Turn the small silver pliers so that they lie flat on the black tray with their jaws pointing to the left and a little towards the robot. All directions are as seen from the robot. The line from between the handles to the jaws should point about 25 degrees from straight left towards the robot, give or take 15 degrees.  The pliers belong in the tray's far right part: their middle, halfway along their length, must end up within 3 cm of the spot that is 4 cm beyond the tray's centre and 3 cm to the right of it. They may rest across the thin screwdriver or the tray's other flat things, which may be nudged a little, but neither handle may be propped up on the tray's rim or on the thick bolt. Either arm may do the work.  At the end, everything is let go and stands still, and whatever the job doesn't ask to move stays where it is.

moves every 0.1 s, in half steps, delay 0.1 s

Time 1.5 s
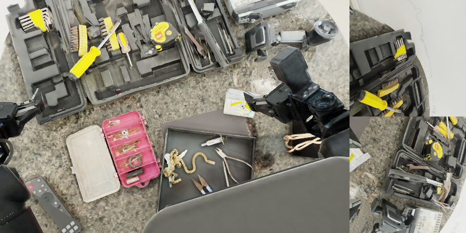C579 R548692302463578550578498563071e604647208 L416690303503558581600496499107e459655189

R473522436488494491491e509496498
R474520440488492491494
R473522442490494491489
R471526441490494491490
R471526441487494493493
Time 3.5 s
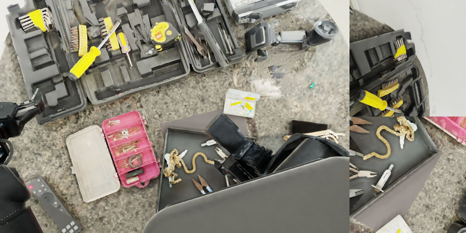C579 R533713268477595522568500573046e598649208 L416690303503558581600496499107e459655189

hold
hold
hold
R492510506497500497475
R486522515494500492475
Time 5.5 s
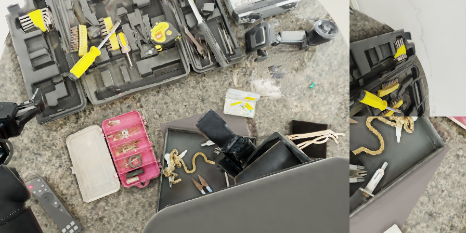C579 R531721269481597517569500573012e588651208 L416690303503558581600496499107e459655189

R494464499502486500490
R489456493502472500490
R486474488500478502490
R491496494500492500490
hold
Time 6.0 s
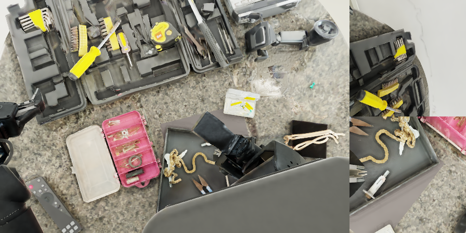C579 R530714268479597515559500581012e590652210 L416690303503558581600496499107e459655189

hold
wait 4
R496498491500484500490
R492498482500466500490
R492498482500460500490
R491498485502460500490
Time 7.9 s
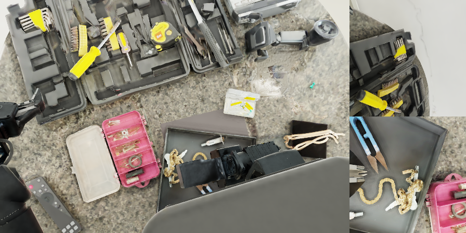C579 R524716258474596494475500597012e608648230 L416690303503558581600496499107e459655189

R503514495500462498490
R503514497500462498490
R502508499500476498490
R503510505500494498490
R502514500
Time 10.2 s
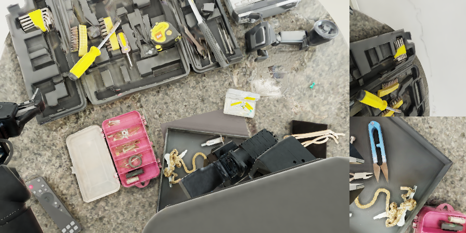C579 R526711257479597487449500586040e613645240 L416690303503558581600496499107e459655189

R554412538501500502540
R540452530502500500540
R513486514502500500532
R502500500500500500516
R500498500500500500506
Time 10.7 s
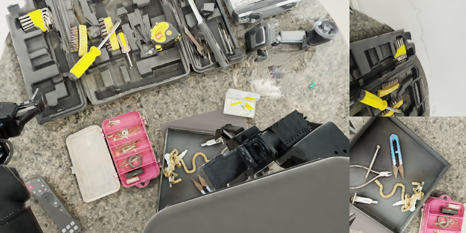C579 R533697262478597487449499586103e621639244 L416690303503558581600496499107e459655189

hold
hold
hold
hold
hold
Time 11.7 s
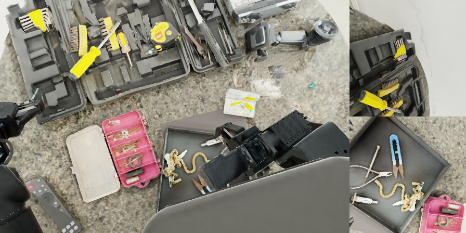C579 R533697262477597487449499586106e621639244 L416690303503558581600496499107e459655189

hold
hold
hold
hold
hold
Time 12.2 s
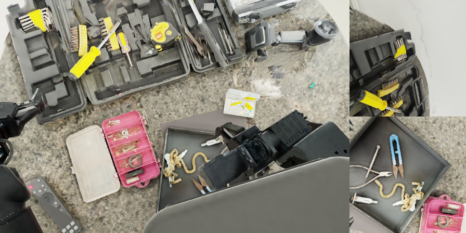C579 R533697262477597487449499586106e621639244 L416690303503558581600496499107e459655189

done
